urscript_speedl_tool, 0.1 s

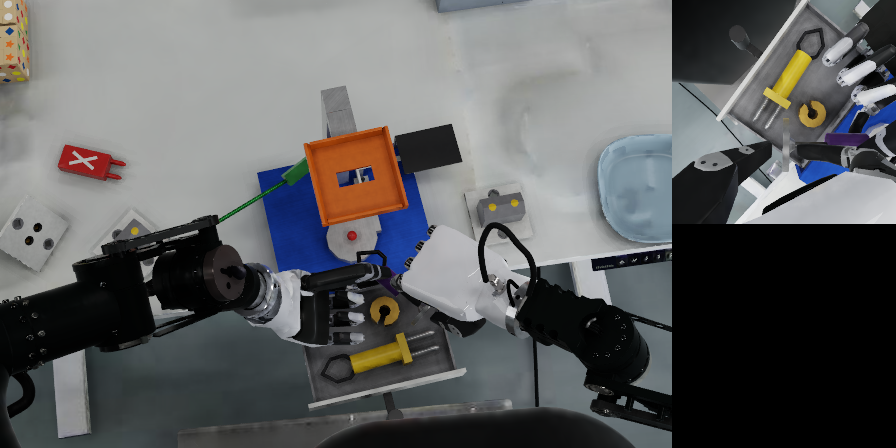R 98 1041 212, -22 96 -17, -76 -6 64, 17, tips -15 125 191, -16 170 200, -26 128 150, -48 134 144, -69 139 137. L 55 1059 257, 86 11 50, -11 99 -3, 19, tips 57 135 191, 60 177 200, 60 136 146, 80 139 136, 101 145 128. Camera 1181, 0 96 29, 100 0 0

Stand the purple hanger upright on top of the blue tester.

speedl(in_tool([0.000, 0.002, -0.058, 0.00, 0.00, 0.00]), a=5) # right
rq_move(197) # right
set_thumb([0.000, 0.000, 0.000]) # right
set_index([0.000, 0.000, 0.000]) # right
set_middle([0.000, 0.000, 0.000]) # right
set_ring([0.000, 0.000, 0.000]) # right
set_little([0.000, 0.000, 0.000]) # right
speedl(in_tool([0.000, 0.000, 0.000, 0.00, 0.00, 0.00]), a=5) # left
rq_move(248) # left
set_thumb([0.000, 0.000, 0.000]) # left
set_index([0.000, 0.000, 0.000]) # left
set_middle([0.000, 0.000, 0.000]) # left
set_ring([0.000, 0.000, 0.000]) # left
set_little([0.000, 0.000, 0.000]) # left
